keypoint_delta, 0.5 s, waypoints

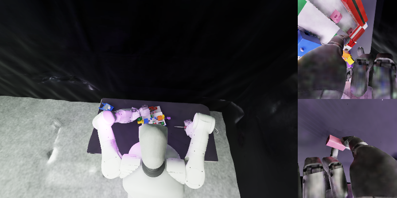R 389 1284 488, 6 100 -1, -29 1 -96, 17, tips -37 -83 196, -34 -105 195, -18 -75 99, 1 -78 91, 19 -87 80. L 40 1203 615, 33 76 57, 83 -52 22, 31, tips -44 76 197, -42 115 198, -17 75 101, 3 76 93, 21 82 84. Camera 1324, 2 85 53, 100 -2 0

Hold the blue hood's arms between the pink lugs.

R501493499496499496500500510i500499500 L501499500503500501495504499t500501500i500499500
